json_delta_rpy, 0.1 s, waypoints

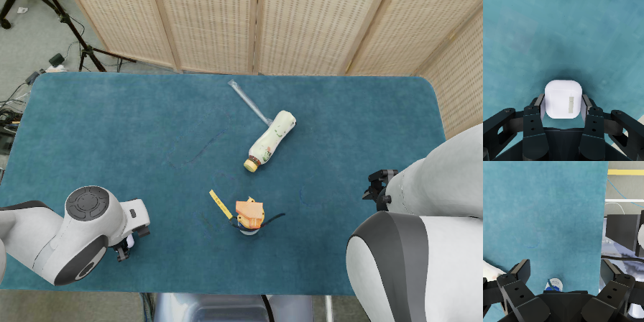R 329 -256 317, 1 -2 -100, -100 -1 -1, 85. L 312 312 26, -10 18 -98, -89 -46 0, 42. Camera 228 -19 855, 37 1 -93, 3 -100 0

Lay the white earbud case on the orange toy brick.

{"left": {"position": {"x": 3.5, "y": -22.6, "z": 48.7}, "rotation": {"roll": -0.1, "pitch": -0.2, "yaw": 0.1}, "grip": 0.03}}
